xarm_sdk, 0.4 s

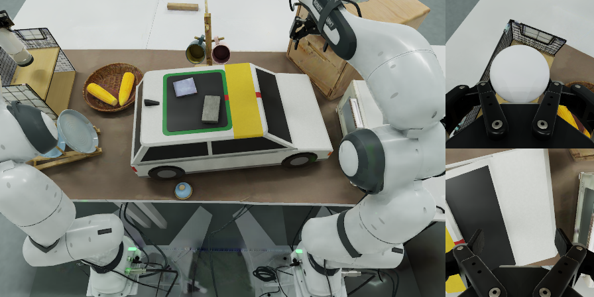R 570 -306 360, -1 2 -100, -9 -100 -1, 87. L 669 757 354, 51 28 -81, 48 -88 0, 62. Camera -130 -46 979, 48 2 -88, 1 -100 -2
right.set_servo_cartesian([569.5, -306.0, 360.2, -179.2, 0.5, -5.2])
right.set_gripper_position(843)
left.set_servo_cartesian([669.1, 756.7, 354.1, 179.9, -35.4, 28.8])
left.set_gripper_position(599)

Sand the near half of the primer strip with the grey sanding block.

right.set_servo_cartesian([546.0, -258.0, 350.4, -179.2, 0.5, -5.2])
right.set_gripper_position(696)
left.set_servo_cartesian([656.0, 735.3, 408.5, 180.0, -35.0, 27.5])
left.set_gripper_position(210)
